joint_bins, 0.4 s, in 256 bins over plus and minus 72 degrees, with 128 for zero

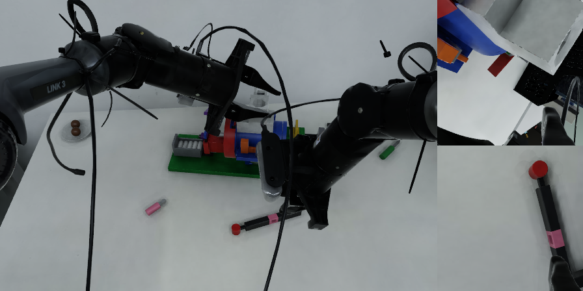R joints 30 107 -64 22 36 -81, 323 -61 72, 14 35 -93, 99 1 15, 23. L joints -20 120 -94 -65 49 -21, 433 -36 182, 21 -80 -57, 50 -41 76, 28. Camera -12 20 547, 69 4 -72, 0 -100 -5

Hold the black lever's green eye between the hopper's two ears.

131 142 103 113 152 129 60 128 128 128 128 128 128 75
